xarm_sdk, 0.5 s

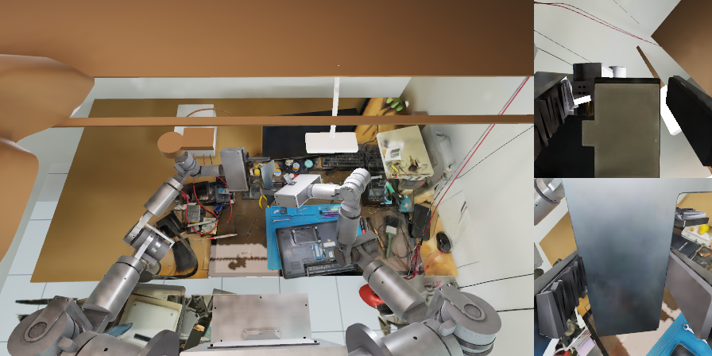R 497 -38 372, 34 75 -57, 66 -62 -42, 49. L 573 -29 387, -12 -95 28, 62 15 77, 63. Camera 69 5 1269, 46 -3 -89, -3 -100 2
right.set_servo_cartesian([497.1, -38.2, 372.5, -143.5, -44.8, 19.0])
right.set_gripper_position(436)
left.set_servo_cartesian([573.1, -29.4, 387.5, 70.1, 34.8, -19.1])
left.set_gripper_position(557)

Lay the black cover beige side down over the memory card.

right.set_servo_cartesian([495.5, -41.5, 378.4, -143.2, -45.3, 18.6])
right.set_gripper_position(409)
left.set_gripper_position(545)
